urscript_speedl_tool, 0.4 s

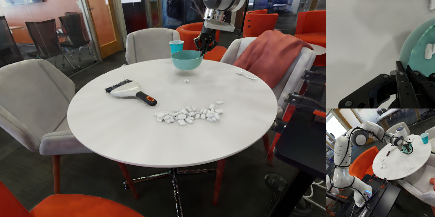R 188 279 904, -21 98 -2, -97 -21 -10, 4. Camera 371, -4 55 83, 100 7 0

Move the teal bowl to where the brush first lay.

speedl(in_tool([0.065, -0.085, -0.034, 0.00, 0.00, 0.00]), a=5)
rq_move(254)
